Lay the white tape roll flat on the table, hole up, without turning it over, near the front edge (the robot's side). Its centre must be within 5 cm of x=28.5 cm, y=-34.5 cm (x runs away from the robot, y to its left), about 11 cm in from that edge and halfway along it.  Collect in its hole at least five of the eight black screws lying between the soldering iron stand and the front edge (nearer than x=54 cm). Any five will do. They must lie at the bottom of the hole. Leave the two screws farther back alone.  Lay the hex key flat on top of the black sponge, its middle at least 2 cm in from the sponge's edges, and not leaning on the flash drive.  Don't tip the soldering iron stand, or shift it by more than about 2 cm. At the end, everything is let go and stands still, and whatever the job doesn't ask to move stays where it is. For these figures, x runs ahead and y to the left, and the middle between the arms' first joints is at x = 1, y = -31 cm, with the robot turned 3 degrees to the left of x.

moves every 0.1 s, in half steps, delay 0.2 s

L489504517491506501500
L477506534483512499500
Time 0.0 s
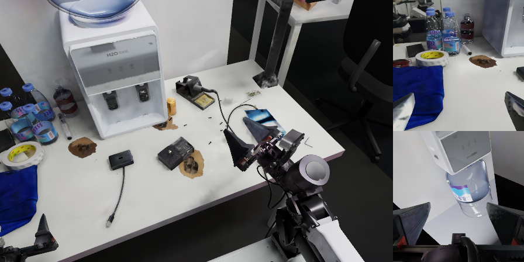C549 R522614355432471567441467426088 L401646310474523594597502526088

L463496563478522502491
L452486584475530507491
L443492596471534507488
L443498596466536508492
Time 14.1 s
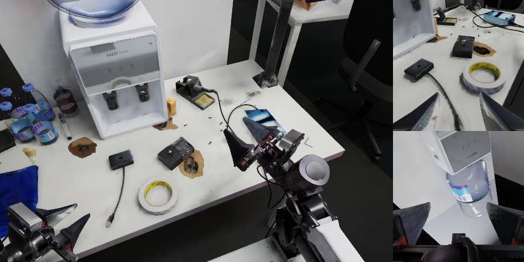C549 R522614355432471567441467426088 L436643315551533579584501445039

L509504495
L507502494
L507502494
L509502495
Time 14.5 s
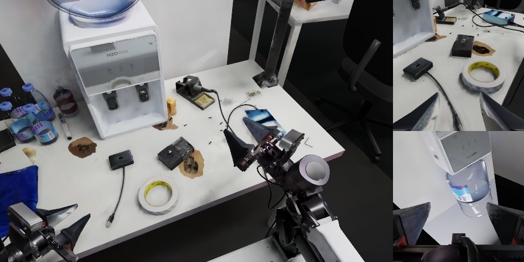C549 R522614355432471567441467426088 L435643315552533579584500445039

L509502495
L509502495
L509502495
L509502495
L509502495
L507502494
L507502494
L506502496
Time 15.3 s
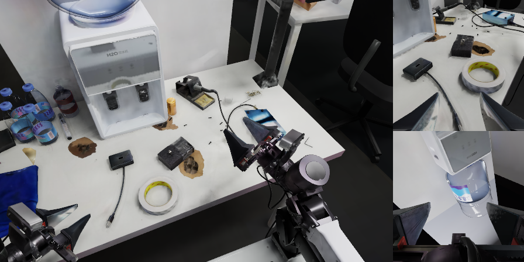C549 R522614355432471567441467426088 L436643315552533579583500445039

L506502496
L506502496
L506502496
L506502496
L505502498
L503502497
L503502497
L503500497
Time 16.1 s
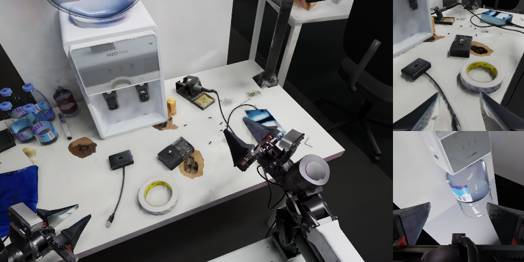C549 R522614355432471567441467426088 L436643314553533578583500444039

L503500497
R498512510484506496491 L503502497
R494526519471512492491
R494540530458518487485
R496550537452522485489
R497550538450524484484
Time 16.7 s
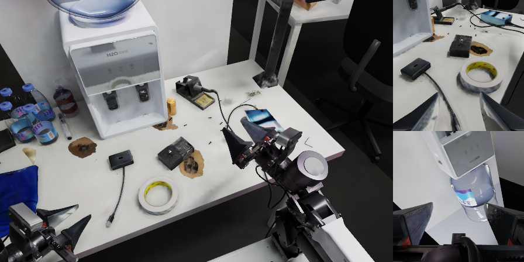C549 R521617357434483573438459434076 L436643314553533578583500444039

R498548536450524486489
R499548534450522486485
R498548532451522486490
R496548531451520486485
